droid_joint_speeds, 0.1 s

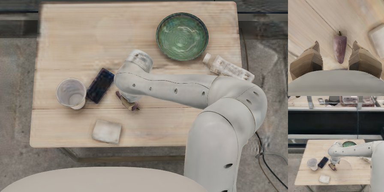R joints -1 42 48 94 -36 58 16, 522 -19 82, 0 0 -100, -69 72 0, 69. Camera 155 -30 1340, 29 -1 -96, -5 -100 0

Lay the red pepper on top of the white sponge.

[0.18, 0.21, -0.08, -0.07, -0.18, -0.12, 0.34, 0.42]
